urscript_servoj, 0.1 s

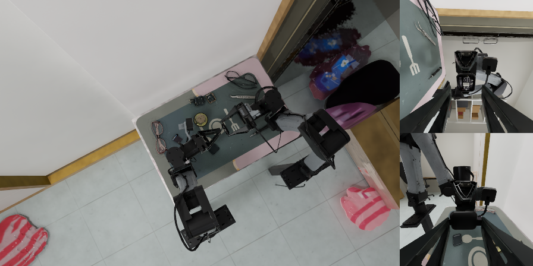R joints 9 104 33 69 -81 0, 291 -15 157, 0 100 0, 100 0 -2, 56. L joints -7 103 32 69 81 -91, 293 28 156, 4 -100 0, 4 0 100, 53. Camera 193 158 1288, 11 -7 -99, -50 -86 0
servoj([0.1595, 1.8067, 0.5789, 1.2107, -1.4126, 0.0018]) # right
rq_move(110) # right
servoj([-0.1210, 1.7914, 0.5566, 1.2073, 1.4116, -1.5815]) # left
rq_move(116) # left

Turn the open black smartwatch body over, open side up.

rq_move(120) # right
servoj([-0.1263, 1.7892, 0.5800, 1.1984, 1.4324, -1.5724]) # left
rq_move(117) # left
